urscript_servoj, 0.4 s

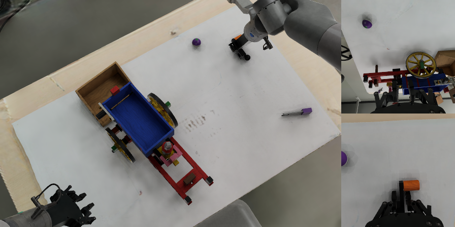R joints 70 41 -103 -46 105 46 -5, 553 -388 18, 24 1 -97, 0 -100 -1, 17. L joints -110 69 129 -114 129 -26 42, 349 187 194, 9 -50 -86, 99 17 0, 21. Camera 189 64 1038, 27 -16 -95, -51 -86 0
servoj([1.2254, 0.7175, -1.8060, -0.7961, 1.8387, 0.8069, -0.0886]) # right
rq_move(195) # right
servoj([-1.9246, 1.2087, 2.2531, -1.9854, 2.2571, -0.4499, 0.7337]) # left
rq_move(180) # left

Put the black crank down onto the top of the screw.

servoj([1.2200, 0.7081, -1.8098, -0.7763, 1.8312, 0.8035, -0.0723]) # right
rq_move(255) # right
rq_move(183) # left
